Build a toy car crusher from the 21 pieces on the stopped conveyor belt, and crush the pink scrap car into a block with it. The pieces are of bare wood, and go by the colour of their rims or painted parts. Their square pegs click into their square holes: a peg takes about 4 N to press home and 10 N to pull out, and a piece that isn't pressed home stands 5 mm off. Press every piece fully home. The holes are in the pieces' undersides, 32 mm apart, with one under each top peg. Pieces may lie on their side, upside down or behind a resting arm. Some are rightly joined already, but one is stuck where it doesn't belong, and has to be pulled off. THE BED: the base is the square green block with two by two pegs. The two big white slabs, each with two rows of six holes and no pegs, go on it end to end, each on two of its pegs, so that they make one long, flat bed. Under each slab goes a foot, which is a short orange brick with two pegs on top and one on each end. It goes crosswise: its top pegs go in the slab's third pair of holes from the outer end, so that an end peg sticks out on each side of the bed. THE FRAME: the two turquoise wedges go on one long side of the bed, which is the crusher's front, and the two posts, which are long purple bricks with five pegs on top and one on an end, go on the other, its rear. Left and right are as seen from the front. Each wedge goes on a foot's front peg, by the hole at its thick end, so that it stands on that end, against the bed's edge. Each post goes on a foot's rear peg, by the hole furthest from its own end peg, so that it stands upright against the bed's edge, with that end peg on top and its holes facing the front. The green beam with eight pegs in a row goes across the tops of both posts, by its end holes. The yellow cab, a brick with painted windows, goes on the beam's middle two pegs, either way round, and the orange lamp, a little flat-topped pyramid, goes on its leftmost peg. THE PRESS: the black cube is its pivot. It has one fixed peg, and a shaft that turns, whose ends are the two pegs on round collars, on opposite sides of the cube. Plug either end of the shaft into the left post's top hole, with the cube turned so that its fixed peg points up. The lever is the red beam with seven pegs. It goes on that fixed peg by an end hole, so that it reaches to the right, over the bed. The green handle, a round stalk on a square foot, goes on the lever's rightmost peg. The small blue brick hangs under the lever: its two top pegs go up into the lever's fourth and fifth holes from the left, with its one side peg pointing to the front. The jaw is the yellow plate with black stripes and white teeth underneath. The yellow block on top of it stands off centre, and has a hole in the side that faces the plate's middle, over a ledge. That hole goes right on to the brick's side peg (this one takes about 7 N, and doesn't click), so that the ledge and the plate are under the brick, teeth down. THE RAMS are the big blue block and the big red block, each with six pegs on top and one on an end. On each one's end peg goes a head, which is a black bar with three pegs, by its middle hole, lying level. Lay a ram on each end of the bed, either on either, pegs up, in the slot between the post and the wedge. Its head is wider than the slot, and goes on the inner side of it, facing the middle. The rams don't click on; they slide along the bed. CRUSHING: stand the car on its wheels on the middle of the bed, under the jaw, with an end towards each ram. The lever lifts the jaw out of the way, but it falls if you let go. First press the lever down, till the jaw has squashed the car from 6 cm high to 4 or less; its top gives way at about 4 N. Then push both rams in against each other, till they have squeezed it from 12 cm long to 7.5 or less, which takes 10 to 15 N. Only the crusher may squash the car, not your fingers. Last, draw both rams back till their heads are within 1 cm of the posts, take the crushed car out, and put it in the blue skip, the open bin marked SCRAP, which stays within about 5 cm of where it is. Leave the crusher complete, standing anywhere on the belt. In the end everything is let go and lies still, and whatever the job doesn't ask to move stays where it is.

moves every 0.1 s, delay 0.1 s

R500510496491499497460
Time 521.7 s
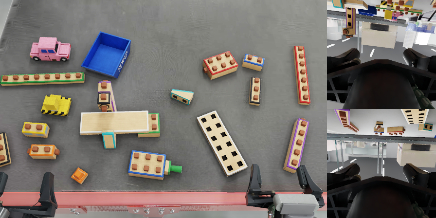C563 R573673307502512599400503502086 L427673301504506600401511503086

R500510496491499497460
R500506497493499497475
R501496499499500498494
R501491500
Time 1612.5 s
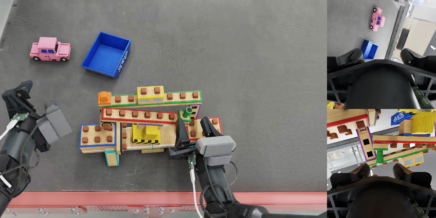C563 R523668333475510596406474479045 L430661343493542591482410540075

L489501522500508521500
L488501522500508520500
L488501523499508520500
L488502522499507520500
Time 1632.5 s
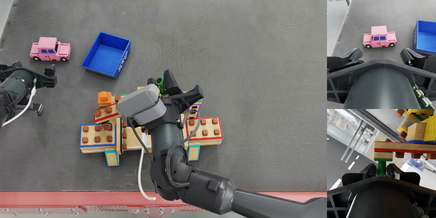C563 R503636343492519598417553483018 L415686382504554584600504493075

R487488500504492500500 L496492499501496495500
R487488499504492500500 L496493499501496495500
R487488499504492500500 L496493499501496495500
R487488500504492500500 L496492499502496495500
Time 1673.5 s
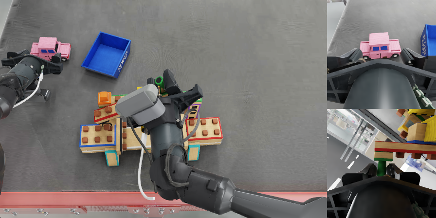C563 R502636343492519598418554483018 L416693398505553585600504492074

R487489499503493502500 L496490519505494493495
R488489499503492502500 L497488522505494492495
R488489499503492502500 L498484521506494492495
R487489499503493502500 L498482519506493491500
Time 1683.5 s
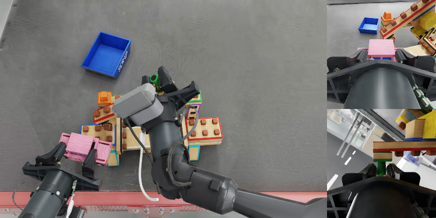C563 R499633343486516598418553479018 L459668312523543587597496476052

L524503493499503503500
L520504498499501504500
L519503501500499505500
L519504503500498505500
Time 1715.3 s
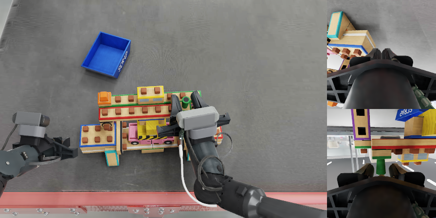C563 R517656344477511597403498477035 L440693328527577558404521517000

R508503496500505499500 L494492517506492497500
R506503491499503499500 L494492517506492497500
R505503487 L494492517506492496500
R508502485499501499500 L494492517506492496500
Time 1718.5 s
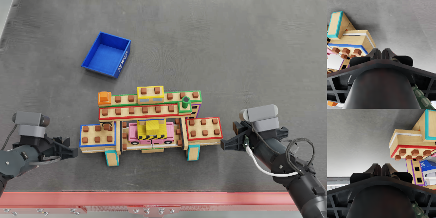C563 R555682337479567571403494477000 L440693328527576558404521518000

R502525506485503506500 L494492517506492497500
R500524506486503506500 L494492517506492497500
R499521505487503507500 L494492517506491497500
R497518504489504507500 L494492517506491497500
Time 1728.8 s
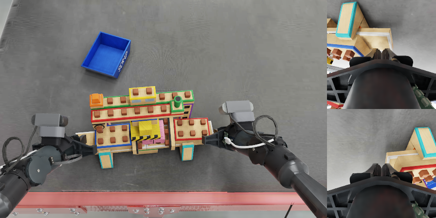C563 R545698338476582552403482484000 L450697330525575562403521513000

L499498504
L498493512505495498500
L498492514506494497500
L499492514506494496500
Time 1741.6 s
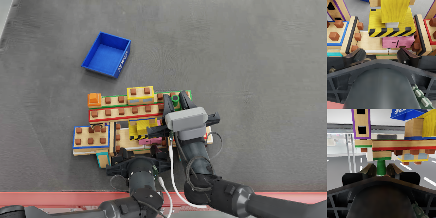C563 R511656344475509596403499475018 L490698324490564576599503510061

R498491500503499500500 L492496502500497499500
R498491500503499500500 L494496501500498498500
R497491500503499500500 L496496501500499498500
R498491500503499500500 L496496501
R498491500503499500500 L496496501
R498491500503499500500 L496496501
R498491500503499500500 L496496501
R498491500503499500500 L496496501
R498492500 L496496501
R498493500 L496497501
R499494500 L496498501
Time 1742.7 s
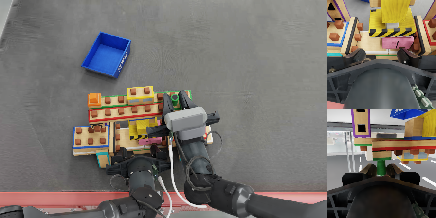C563 R511655344474508596403500474018 L490698324491564576599502510061

R499495500 L496500501
R499495500 L496500501
R499495500 L496500500
R499496500 L496500500
R499496500 L496500500
R500496500 L496500500
R500496500 L496500500
R499496500 L497500501
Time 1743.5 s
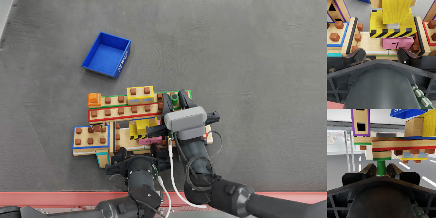C563 R511655344474508596403501474018 L490697324492564576600501510061

R500496500 L497500501
R500496500 L497500501
R500496500 L497500501
R499495500498502498500 L498502501499499500500
R498494501495503495500 L499503501
R495491500495503493500 L500502501499500499500
R494490498496501492500 L502502500
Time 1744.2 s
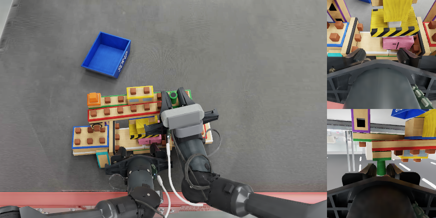C563 R510653344476509597403504476018 L490697324492564576599501510061

R493488497497500491500 L505502500
R491488497498499491500 L507501500
R489486496498499490500 L511501500
R488485496498499489500 L515501500
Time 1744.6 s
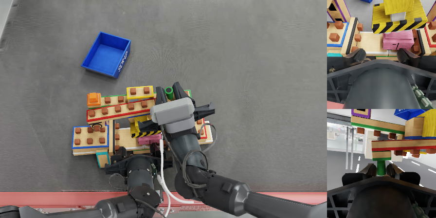C563 R507648344478512597404515476018 L490697325492564576599500511061

R487484496499499489500 L519501500499502499500
R486485496499499489500 L523501499499504499500
R485486497499499488500 L524500498500505498500
R484486498499499488500 L525500497500505498500
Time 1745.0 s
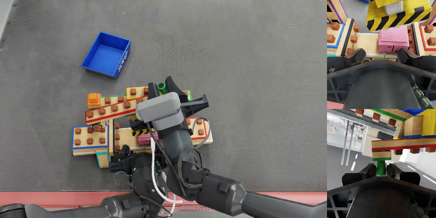C563 R502641343479513597407529476018 L493697326492564576599499512061

R484486498500498488500 L524501496500505498500
R484486497500498489500 L524500497499505498500
R484487497500498490500 L523500497499505498500
R484487497500498490500 L524500496499505498500
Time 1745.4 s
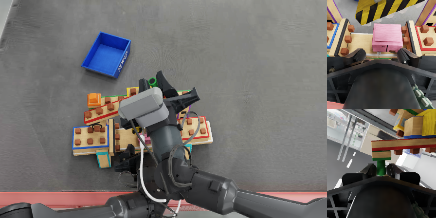C563 R498637343481515597411540477018 L495697326492564576599498512061

R484488497500497491500 L524500496500506498500
R484488498501497492500 L524499496500506498500
R486490498501496494500 L524499495500507497500
R487491498501496495500 L524499495500507497500
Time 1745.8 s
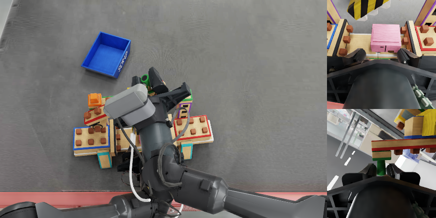C563 R494633342484516597416549478018 L497697326491564576599499512061

R489493498501496497500 L523499495499507497500
R491494498501496499500 L523499495499507497500
R492495498501495500500 L519500495500506498500
R493496498501495500500 L516500496500505498500
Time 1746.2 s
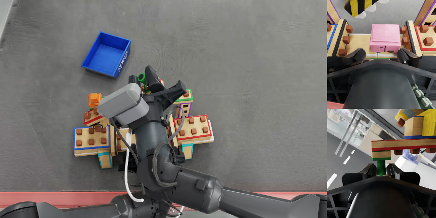C563 R493632342485516598418552478018 L497697327491564576599499512061

R493496498501495500500 L513501496500504499500
R493496498501495500500 L510501496500503499500
R493496498501495500500 L508501496500502500500
R493496498501495500500 L507501497
R493496498500496501500 L507501497
R494497498500496501500 L508502497
R495497499500497501500 L508502497
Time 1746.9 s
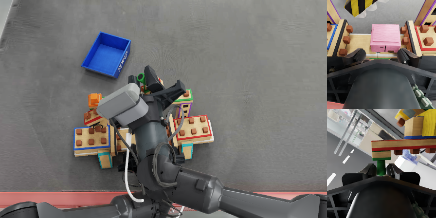C563 R492632342484516597418553478018 L497697326491564576599499512061

R495497499500497502500 L508502497
R495497499500497502500 L508501497
R495498499500497502500 L508502497
R495498499500497502500 L507501497
R495498499500497502500 L507501497
R495497499500497502500 L507501497
R495498499500497502500 L507501497
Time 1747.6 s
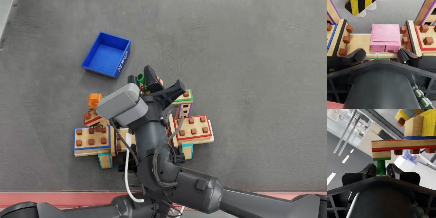C563 R492632342484516597419554477018 L497697326491564576599499512061

R496498499 L507501497
R496498499 L507501498
R497499499 L507501498
R497499499 L506501499
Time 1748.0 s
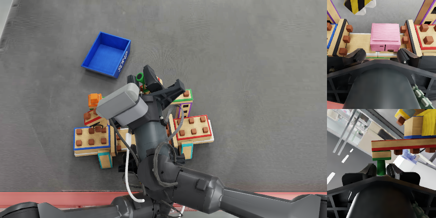C563 R492632342483516597419553477018 L497697326491564576599500512061

R496499499 L506500499
R497499499 L506500499
R497499499 L506500499
R497499499 L506500499
R497499499 L506500499
R497499499 L506500499
R497499499 L506500499
R498500499 L505500499
L505500499
L505500499
L505500499
L505500499
L498496499500501499500
L491493500500500499500
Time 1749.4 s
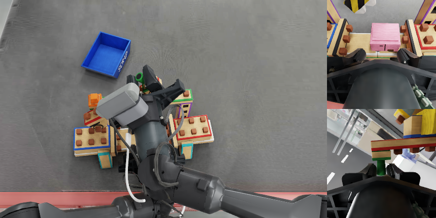C563 R492631342482516597418552476018 L497697326491564576599500512061

L492485501504500500500
L493477503507500502500
L494473507511500503500
L496470511513500503500
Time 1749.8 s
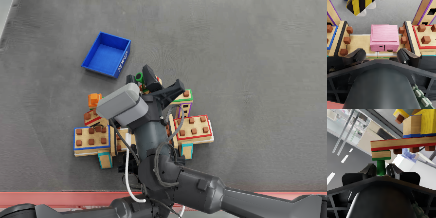C563 R492631342482516597418552476018 L498694325493561579600500508061

L498473515513498503500
L498477518513496503500
L500485519512496504500
L501492519511496505500
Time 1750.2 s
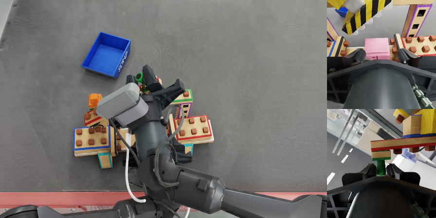C563 R492631342482516597418552476018 L503688329495552586600502505061

L500495517509495504500
L497495515507495503500
L497493512505496502500
L499493509504496501500
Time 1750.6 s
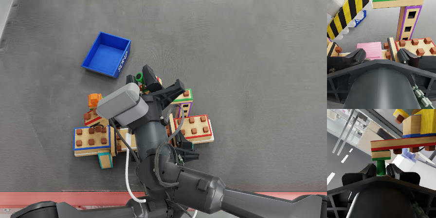C563 R492631342482516597418552476018 L506689332494548588600504504061

L503493508504498501500
L506493507503500501500
L505493506
L502492506503499501500
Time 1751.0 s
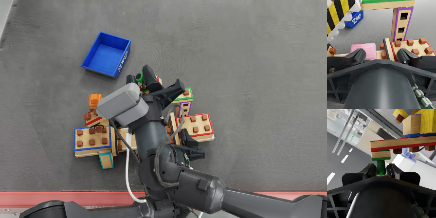C563 R491631342481516597418552476018 L511689333496546588600504503061

L499492506503498501500
L497492506503498500500
L496491506503498500500
L494490506502498500500
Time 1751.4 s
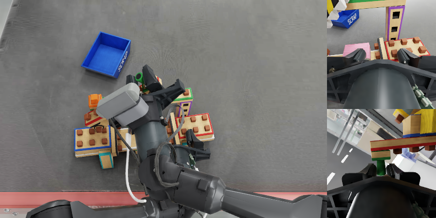C563 R491631342481516597418552476018 L514690333497546589600504501061

L492490506503497501500
L491490506503497501500
L486491506503495501500
L482491506503494502500
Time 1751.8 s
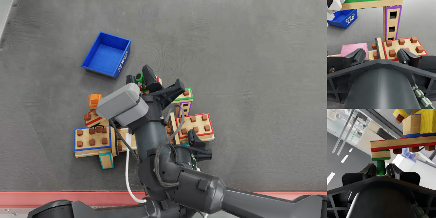C563 R491631342481516597418552476018 L515690333498547589600503500061

L480491507503493502500
L477491507503492502500
L475491507503491502500
L474492507502491502500
L475492507502492502500
L476492507502492502500
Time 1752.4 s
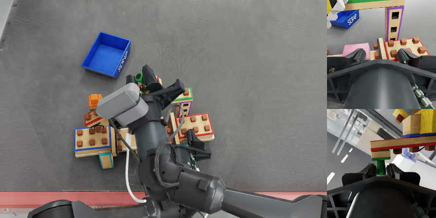C563 R491631342481516597418552476018 L514689333497546589600504502062

L477492507502492502500
L477492507502492502500
L477491507503492502500
L477491508503493502500
L477491508503493502500
L478491508502493502500
L478491508502493502500
L478491508503493502500
L478491507503493502500
L478491507502493502500
L478491508502493502500
L500500500500500500500
hold
L497498501
L494497503
L491496504501497501500
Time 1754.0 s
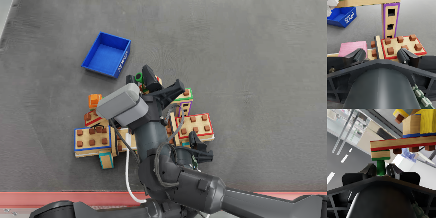C563 R491631342481516597418552476018 L516690332499547588600504500062

L490496504501497500500
L490496504501497500500
L490496504501496500500
L490495502501496500500
L491493501501497500500
L491493501501496500500
L490493502501496500500
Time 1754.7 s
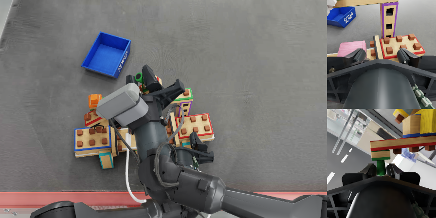C563 R491631342481516597418552476018 L516690332499547588600504499062

L489493503501496500500
L488493505502496501500
L488493505502496501500
L488493505502496501500
L488492505502496501500
L488492506502496501500
L488492506502496501500
L488492506502496500500
L488492506502496500500
L488492505502496500500
L488492506502495500500
L485487506503494500500
L483481507504493499500
L475479507504491500500
L468477508504490501500
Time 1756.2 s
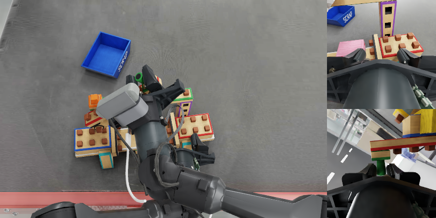C563 R491631342481516597418552476018 L516690331499548588600504499062

L459479508504489502500
L453484509505489503500
L450490511505488504500
L451492512505488504500
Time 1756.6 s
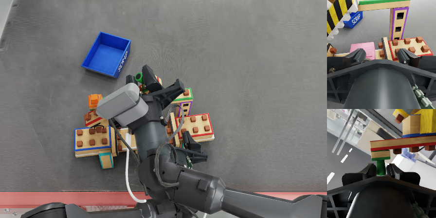C563 R491631342481516597418552476018 L508689331493546588600506505062

L459492514505489503500
L466492514504490502500
L475491513504492502500
L480492512504493502500
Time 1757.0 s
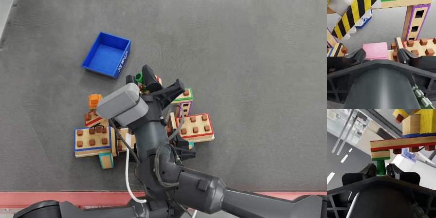C563 R491631342481516597418552476018 L503689333488546588599508509062

L488491510504494501500
L494491509504495501500
L499490509504496501500
L502490508504497501500
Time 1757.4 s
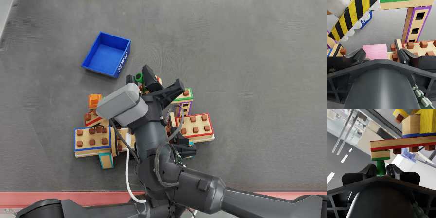C563 R491631342481516597418552476018 L504689334488545588599507510062

L502489506503498501500
L503489506503498501500
L501489505503498501500
L501490504503498500500
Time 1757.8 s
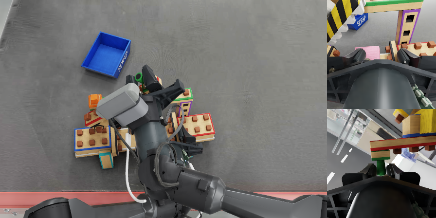C563 R491631342481516597418552476018 L509689336490545589599506508062

L499491504503498500500
L500491504
L500491504
L499491503
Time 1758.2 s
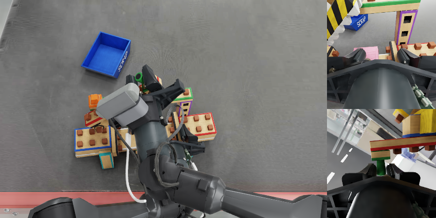C563 R491631342481515597418552476018 L509689336488544589599507510062

L488490503502497500500
L477488503502494501500
L473488502502493500500
L469486502502493498500
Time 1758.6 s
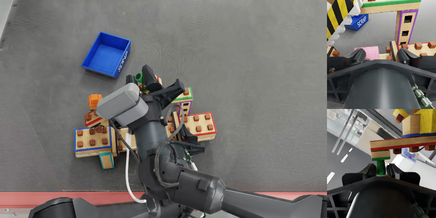C563 R491631342481515597418552476018 L508689336487544589599508510062

L465488502503493497514
L462490502503492496514
L468491504503493497507
L471491505503494498500
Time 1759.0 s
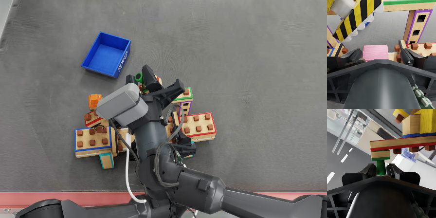C563 R491631342481515597418552476018 L502689334486545588599505513075

L472491505504494499500
L472491505504494499500
L474491506504494499500
L476491506503495500500
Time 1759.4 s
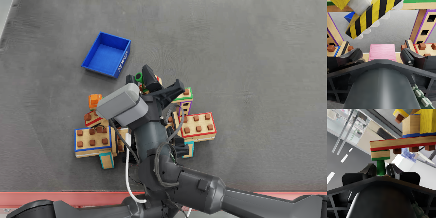C563 R491631342481515597418552476018 L498689333486545588599503514075

L476491506503495500500
L479491505503495500500
L482490505504495500500
L486489506504495501500
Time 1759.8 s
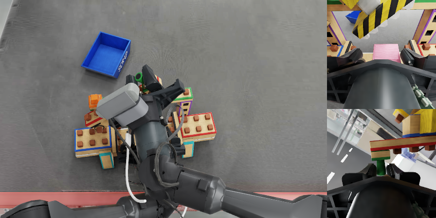C563 R491631342481515597418552476018 L496689333486545588599502514075

L489489506504495501500
L489490506503495501500
L488490506503495501500
L487492505503495502500
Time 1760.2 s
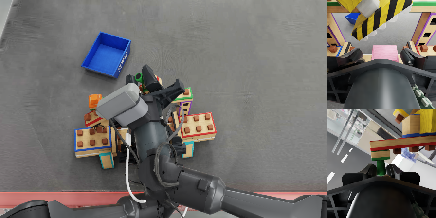C563 R491631342481515597418552476018 L497688334487545588599501514075

L486493505503495502500
L486493505503495502500
L485493505503495502500
L485493505503495502500
L486493505503495502500
L486493505503495502500
L485493505503495502500
L485493505503495502500
L485493505503495502500
L485493505503495502500
L485493505503495502500
L486494505503495502500
L489495504502496502500
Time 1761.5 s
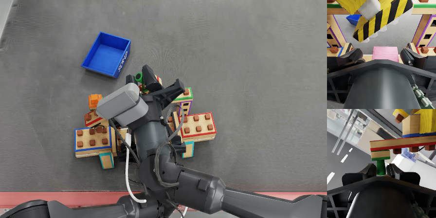C563 R491631342481515597418552476018 L496688334486544589599501516075

L492496502502497501500
L494496501
L494496501
L494496501
L494496501
L494496501
L494496501
L494496501
L494496501
L494497501
L494497501
L498497501500499500500
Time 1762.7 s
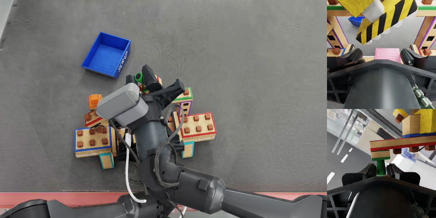C563 R491631342481515597418552476018 L495687335485543589599501517075

L502497501500501500500
L505499501
L507500500
L507503500
L506507499
L505508499
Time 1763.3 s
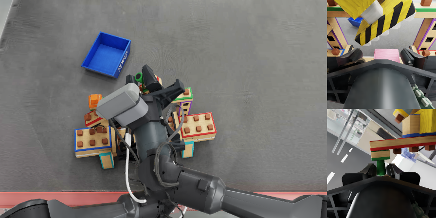C563 R491631342481515597418552476018 L496687335485543589599501517075

L504509499
L504510499
L504511498
L503511498
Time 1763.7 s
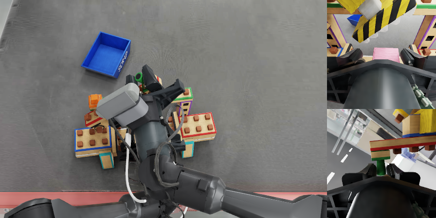C563 R491631342481515597418552476018 L496689335484543589599500517075

L503509498
L504508498
L504507498499501500495
L504506498498501500495
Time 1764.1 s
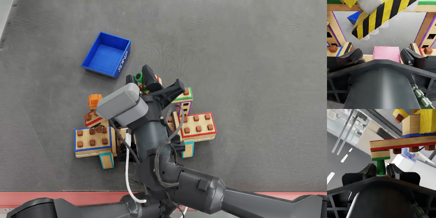C563 R491631342481515597418552476018 L496690335484542589598501517074

L504506498499501500495
L504506498499501500495
L503505498498501500495
L503505498498501501495
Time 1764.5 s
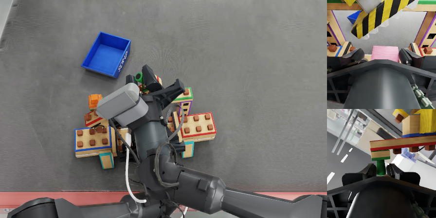C563 R491631342481515597418552476018 L496690335484542589598500517066

L503505498498501501495
L503505498499501501495
L503505498499501500495
L503505498498501500495
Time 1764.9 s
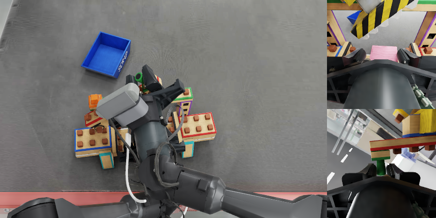C563 R491631342481515597418552476018 L496690335484542589598500517061

L503505498498501500495
L503505498498501501495
L503505498498501501495
L503505498499501500495
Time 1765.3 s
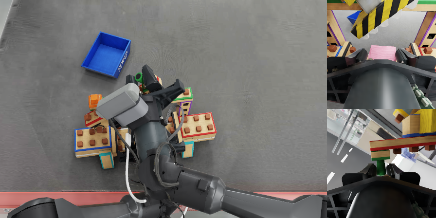C563 R491631342481515597418552476018 L496690335484542589598500517054

L503505498499501500495
L503505498498501500495
L503505498498501500495
L503505498498501500508
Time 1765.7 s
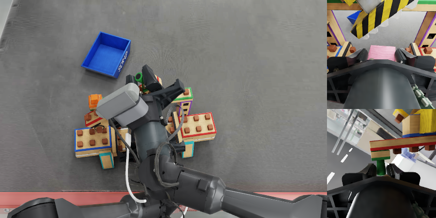C563 R491631342481515597418552476018 L496690335484542589598500517052

L503505498
L503505498
L503505498
L503505498
L503505498
L503505498
L503505498
L503504498
L503504498
L503504498
L503504498
L503504498
L503504499
